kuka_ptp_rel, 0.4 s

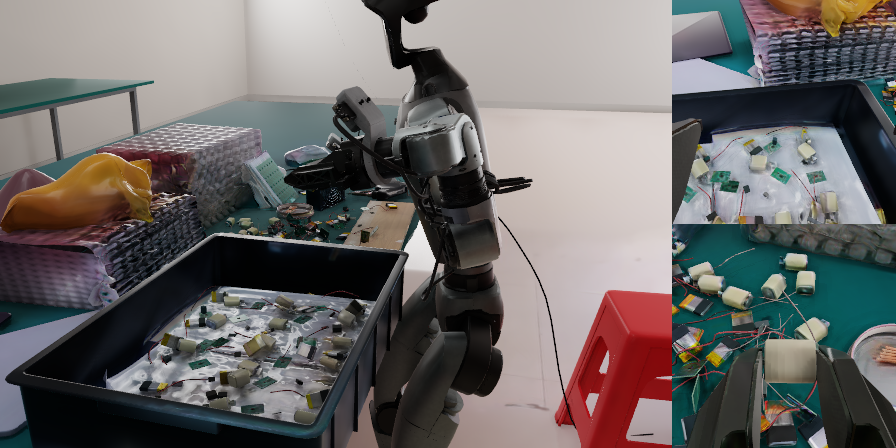R joints 4 -8 -38 -34 5 39 48, 248 -267 99, 91 15 -39, 15 -99 -3, 21. L joints 7 45 98 -45 -36 85 -82, 156 284 267, 90 -35 -25, -35 -94 2, 82. Camera 17 1053 457, 13 -94 -32, -99 -14 0

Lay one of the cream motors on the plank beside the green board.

R: PTP_REL {A1 14.45, A2 -4.51, A3 -10.67, A4 -4.30, A5 2.67, A6 8.12, A7 8.67}
R: GRIP(0.0)
